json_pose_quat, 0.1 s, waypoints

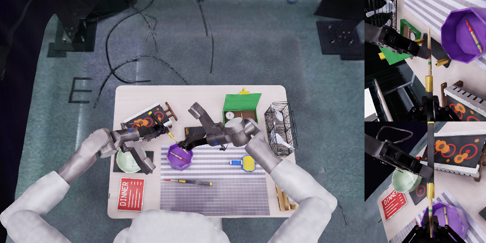R 400 -24 144, 2 76 -65, 69 -48 -54, 5. L 450 39 165, 34 -72 -60, -24 55 -80, 11. Camera 74 -17 1281, 35 -1 -94, -1 -100 1
{"right": {"position": [0.400, -0.024, 0.144], "rotation": [0.384, -0.844, -0.337, -0.163], "gripper": 0.005}, "left": {"position": [0.450, 0.039, 0.165], "rotation": [0.102, -0.190, 0.874, -0.436], "gripper": 0.011}}

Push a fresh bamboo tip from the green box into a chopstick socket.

{"right": {"position": [0.406, -0.020, 0.148], "rotation": [0.379, -0.847, -0.336, -0.162], "gripper": 0.000}, "left": {"gripper": 0.000}}
